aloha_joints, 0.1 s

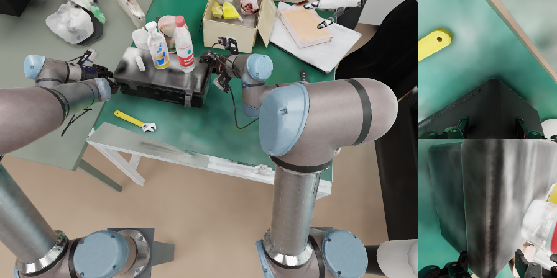R joints 97 -57 108 -187 -62 46, 682 37 136, 58 54 -61, 18 65 74, 63. L joints 101 -58 105 -155 -130 64, 642 397 89, 36 -60 -72, 85 52 -1, 62. Camera 8 17 911, 41 2 -91, 0 -100 -2
[1.771, -1.014, 1.838, -2.703, -2.277, 1.118, 0.71, 1.689, -0.988, 1.882, -3.270, -1.084, 0.800, 0.72]

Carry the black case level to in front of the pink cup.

[1.793, -0.992, 1.784, -2.659, -2.298, 1.150, 0.36, 1.727, -0.958, 1.822, -3.257, -1.102, 0.828, 0.71]
